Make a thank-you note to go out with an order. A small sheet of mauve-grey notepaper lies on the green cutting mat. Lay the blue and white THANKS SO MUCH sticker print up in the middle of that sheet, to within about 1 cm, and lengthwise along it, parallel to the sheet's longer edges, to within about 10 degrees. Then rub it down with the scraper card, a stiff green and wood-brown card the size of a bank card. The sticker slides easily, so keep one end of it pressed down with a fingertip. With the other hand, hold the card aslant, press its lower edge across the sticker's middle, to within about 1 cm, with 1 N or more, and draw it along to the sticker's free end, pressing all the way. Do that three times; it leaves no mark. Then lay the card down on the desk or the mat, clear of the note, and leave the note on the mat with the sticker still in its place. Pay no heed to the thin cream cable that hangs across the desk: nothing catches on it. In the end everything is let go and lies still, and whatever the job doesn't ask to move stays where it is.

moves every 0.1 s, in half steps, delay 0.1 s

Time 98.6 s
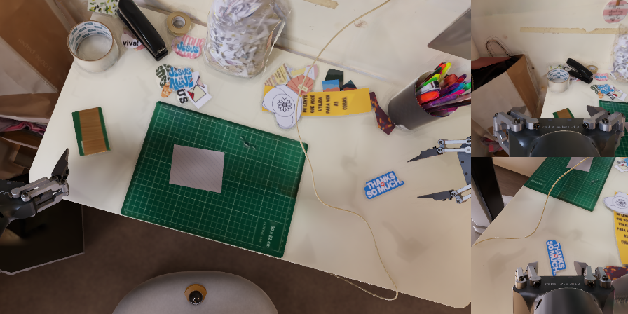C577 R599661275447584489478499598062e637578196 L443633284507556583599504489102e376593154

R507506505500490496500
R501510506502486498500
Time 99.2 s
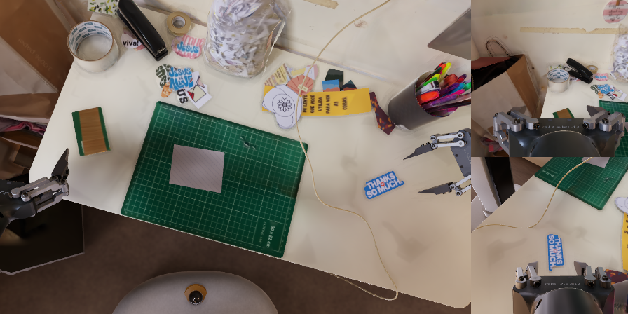C577 R600663277452586482464499593062e636575204 L443633284507556583599504489102e376593154

hold
hold
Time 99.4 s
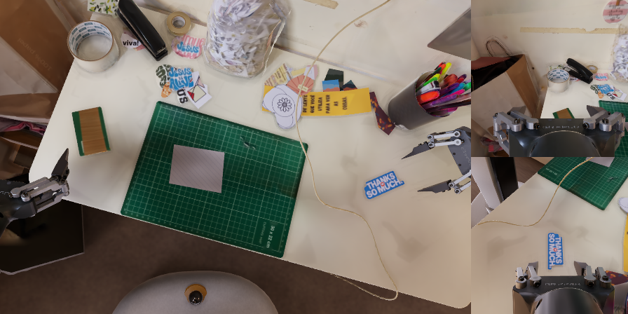C577 R600664277453586481462499592062e636575206 L443633284507556583599504489102e376593154

hold
hold
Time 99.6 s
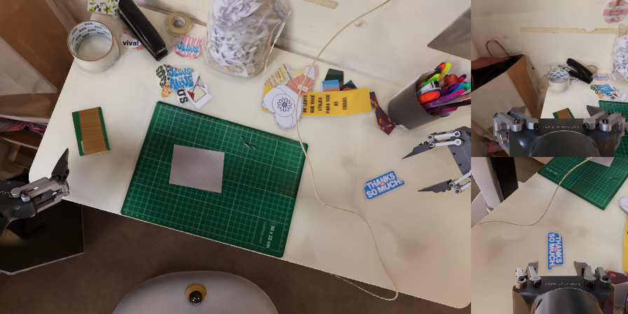C577 R600664277453586481462499592062e636575206 L443633284507556583599504489102e376593154

R481514492500500500493
R466526486500500500493
R472522483500500500495
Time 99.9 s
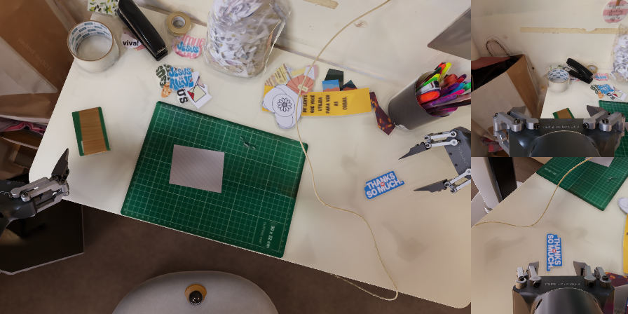C577 R598666277453586482462499592059e635575206 L443633284507556583599504489102e376593154

R480520488500500500494e504486502
R485522492500500498495e505482505
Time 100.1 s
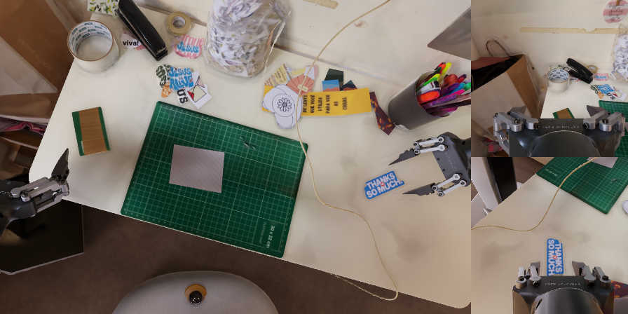C577 R595668276453586482462499592055e636575205 L443633284507556583599504489102e376593154

R487520490
R487516492
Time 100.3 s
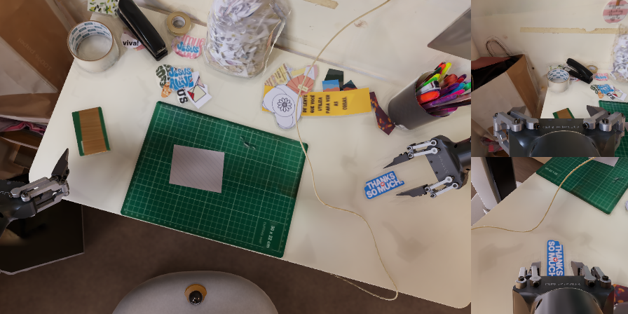C577 R593670275453586481462499592052e636574206 L443633284507556583599504489102e376593154

R491510495
R498512496
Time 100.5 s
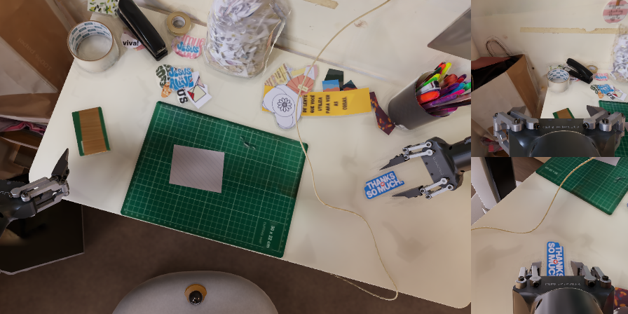C577 R592671274453587481462499592052e636574206 L443633284507556583599504489102e376593154

R498512500e499488510
R500514498e499486510
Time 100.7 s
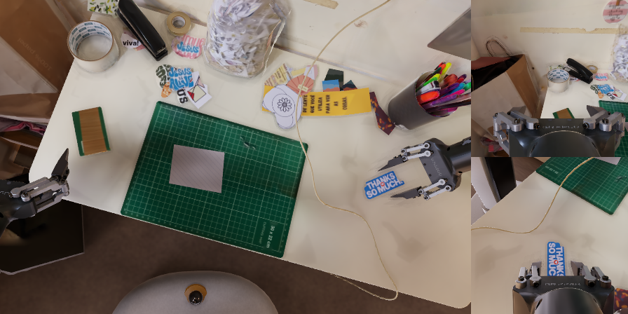C577 R591672274453586481462499592052e636574206 L443633284507556583599504489102e376593154

R504506500
R504506502
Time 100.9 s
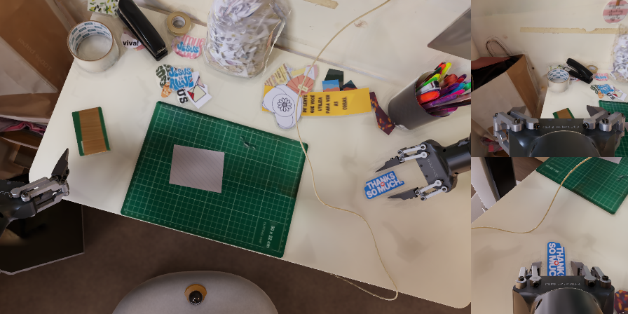C577 R591674274453586481461499592052e636572207 L443633284507556583599504489102e376593154

R502510502
R502514500
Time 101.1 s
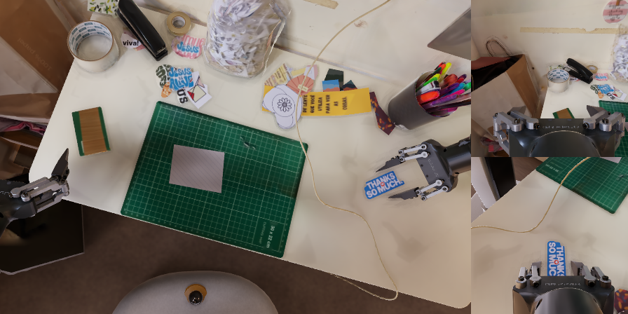C577 R591674274453586481461499592052e636572207 L443633284507556583599504489102e376593154

R502516500
R502514500e499492508
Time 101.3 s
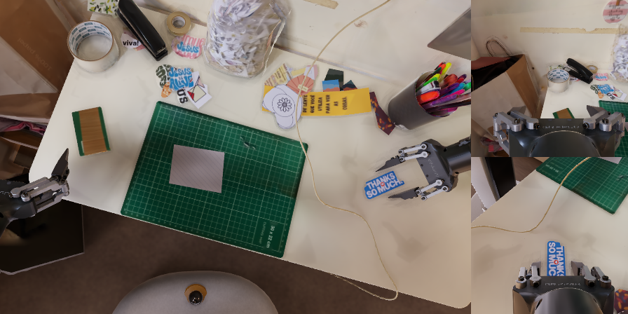C577 R591674274453586481461499592052e636572207 L443633284507556583599504489102e376593154

R502514500e499492508
R502514500
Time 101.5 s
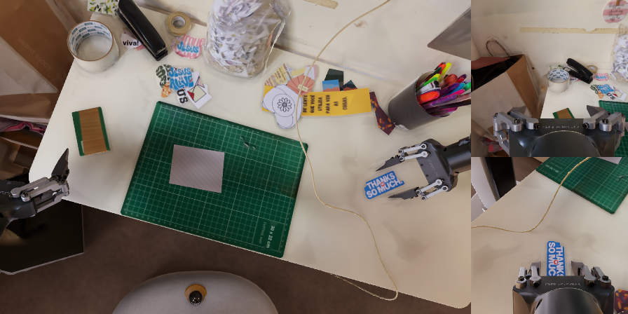C577 R591674274453586481461499592053e636572208 L443633284507556583599504489102e376593154

R502514500
R502514500
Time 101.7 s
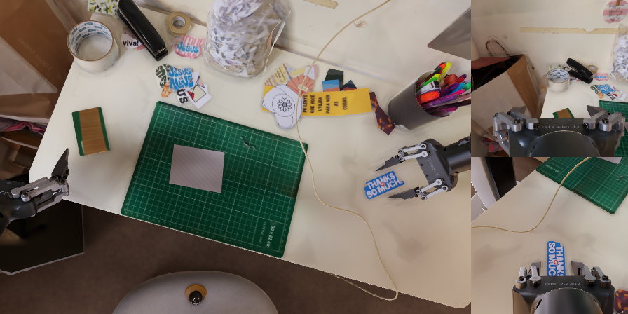C577 R591674274453586481461499592053e636571208 L443633284507556583599504489102e376593154

R502514500
R502514500
R502514500
R502514500
R502514500
R502514500
R502514500
R502514500
R502508500500502500488
R502502500500502500488
